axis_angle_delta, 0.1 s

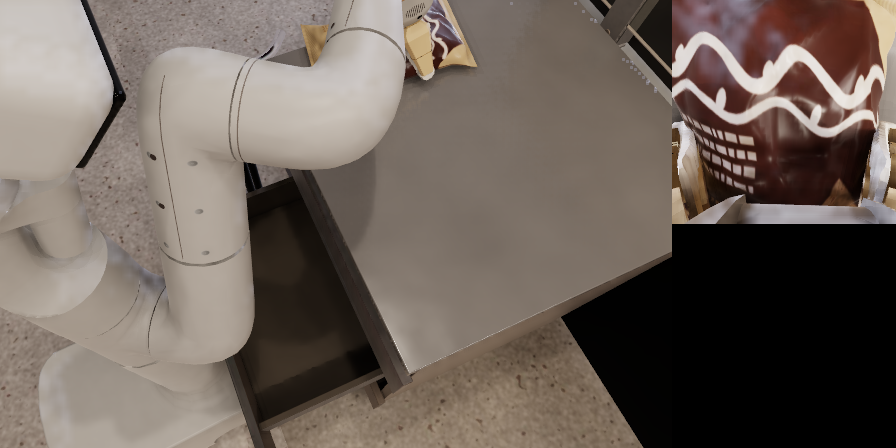R 634 188 14, 20 -7 -98, -2 -100 6, 133. Camera 227 -329 684, 18 36 -91, 89 -45 0

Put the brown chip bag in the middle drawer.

position: 0.0 0.0 0.0; rotation: -0.68 0.70 -0.21 0.2; gripper: 9.2
